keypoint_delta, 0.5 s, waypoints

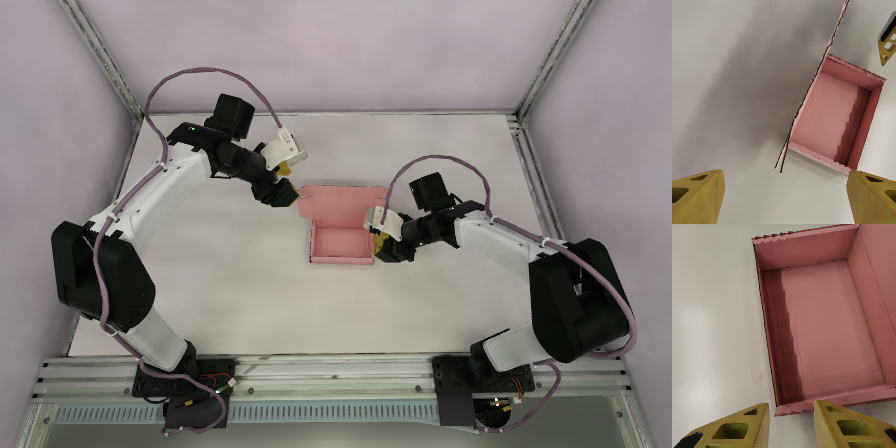R 92 772 377, -66 74 10, 17 3 98, 21. L -95 654 465, 62 76 19, 37 -6 -93, 61. Camera 852, 0 87 49, 100 0 0

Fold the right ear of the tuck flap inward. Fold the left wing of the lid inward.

R559505518446447500485453574 L500500500502499496498500504
